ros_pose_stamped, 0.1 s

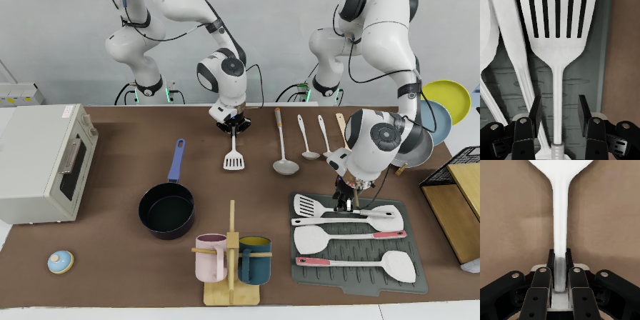R 321 -33 19, -6 1 -100, -1 -100 -1, 13. L 654 294 65, -1 -1 -100, -99 15 1, 41. Camera 1056 -53 883, -58 4 -82, 3 100 2
right_pose: {position: {x: 0.3206, y: -0.0325, z: 0.0195}, orientation: {x: -0.999, y: 0.005, z: 0.032, w: 0.006}}
right_gripper: {position: 0.0126}
left_pose: {position: {x: 0.6541, y: 0.2941, z: 0.0649}, orientation: {x: 0.652, y: -0.758, z: 0.000, w: 0.007}}
left_gripper: {position: 0.0409}

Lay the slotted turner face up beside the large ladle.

right_pose: {position: {x: 0.3218, y: -0.0373, z: 0.0165}, orientation: {x: -1.000, y: 0.003, z: 0.030, w: -0.002}}
right_gripper: {position: 0.0005}
left_pose: {position: {x: 0.6573, y: 0.2966, z: 0.0691}, orientation: {x: 0.650, y: -0.760, z: 0.002, w: 0.003}}
left_gripper: {position: 0.0415}
